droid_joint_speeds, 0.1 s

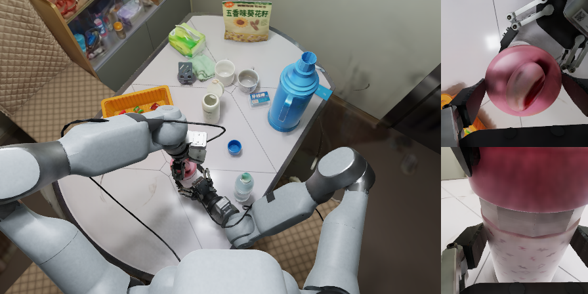R joints -160 -71 74 118 71 30 64, 409 144 73, 71 64 -29, 67 -74 0, 80. L joints -72 -58 108 -110 -61 39 48, 402 136 143, 1 -1 -100, -100 9 -1, 83. Camera 76 17 1147, 37 0 -93, 3 -100 1

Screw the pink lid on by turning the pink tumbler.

[0.00, 0.00, 0.00, 0.00, 0.00, 0.00, 0.00, 0.24, -0.08, -0.22, 0.32, 0.00, -0.31, -0.27, -0.31, 0.27]
